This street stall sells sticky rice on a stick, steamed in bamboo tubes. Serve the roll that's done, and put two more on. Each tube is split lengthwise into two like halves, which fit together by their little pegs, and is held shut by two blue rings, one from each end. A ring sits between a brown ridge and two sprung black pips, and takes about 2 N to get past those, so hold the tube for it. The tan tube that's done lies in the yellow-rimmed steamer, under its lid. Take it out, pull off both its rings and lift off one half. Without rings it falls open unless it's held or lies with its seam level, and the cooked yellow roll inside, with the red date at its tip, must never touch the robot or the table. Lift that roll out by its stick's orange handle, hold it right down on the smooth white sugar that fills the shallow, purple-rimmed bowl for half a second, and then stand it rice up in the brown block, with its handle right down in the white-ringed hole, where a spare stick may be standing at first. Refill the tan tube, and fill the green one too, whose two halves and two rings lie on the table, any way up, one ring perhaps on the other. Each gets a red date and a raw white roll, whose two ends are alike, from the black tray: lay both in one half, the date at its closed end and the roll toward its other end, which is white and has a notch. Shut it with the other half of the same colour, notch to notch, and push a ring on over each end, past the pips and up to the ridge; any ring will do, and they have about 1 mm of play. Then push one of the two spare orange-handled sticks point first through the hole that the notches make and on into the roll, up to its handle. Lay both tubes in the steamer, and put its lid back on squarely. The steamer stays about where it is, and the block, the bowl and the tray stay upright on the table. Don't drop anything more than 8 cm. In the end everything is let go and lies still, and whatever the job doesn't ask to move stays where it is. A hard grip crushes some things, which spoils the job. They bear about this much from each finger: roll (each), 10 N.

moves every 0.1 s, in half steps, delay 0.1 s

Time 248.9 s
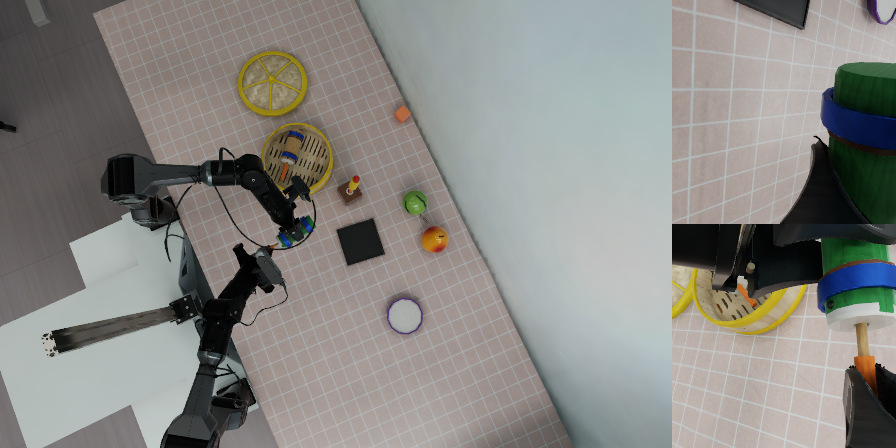C583 R460757261528573563550545426009 L478756271539575447540434436037

R525494517
R520494513 L497502496
R517496511 L496502494
R511496505 L496502494
R509496505 L496502494
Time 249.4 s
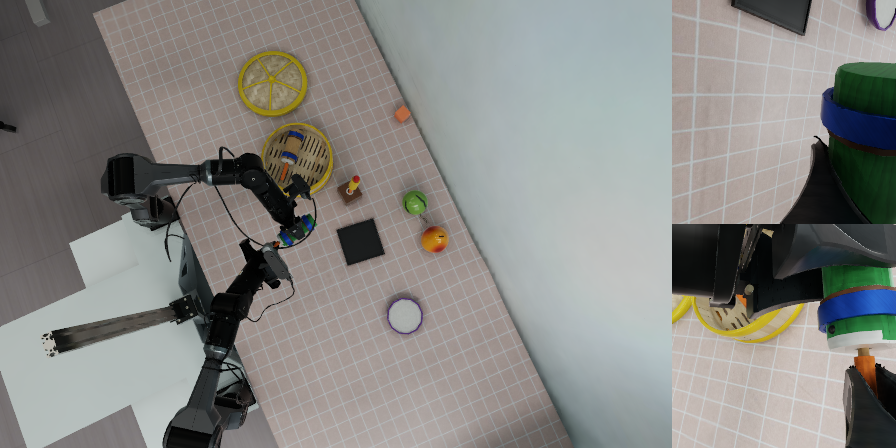C583 R463756263528573562550545426009 L479756271540575447540434436037

R507496504 L496502494
R505496503 L496502495
R505496503 L497500496
R504496502
R504496502
R504496502
R504496502
R504496502
R504496502
R504496502
R504496502
R502496501
hold
R502498501501500498516
R502498501501500498516
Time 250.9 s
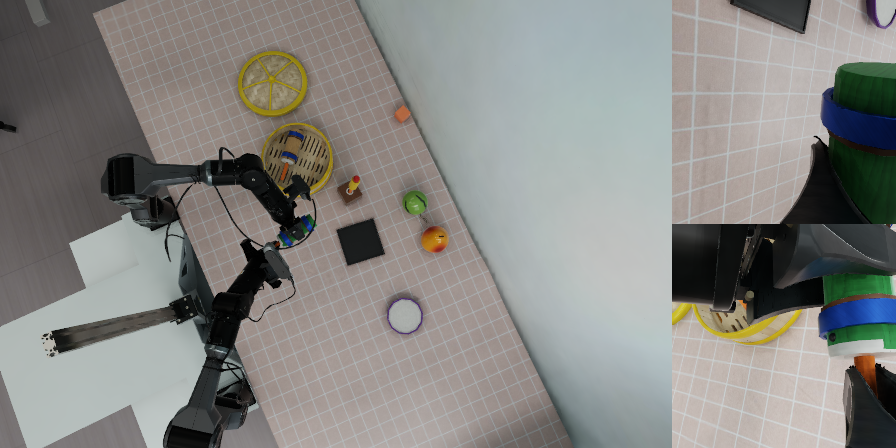C583 R464756264528573563550545426013 L479756271539575447540434436037

R500500500501500498511
R497506496
R497506496
R497506496
R494500490
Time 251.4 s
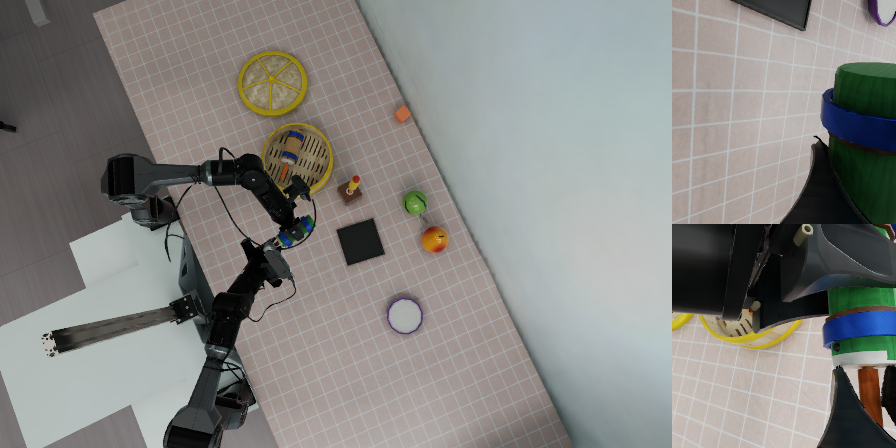C583 R464755264528571564550546427023 L478756271538576447540435436037

R489496486497500501500
R485482468
R481468450495500502500
R494478429489504503500 L506504519502494501490
R508500414484508505500 L515508537504488502490
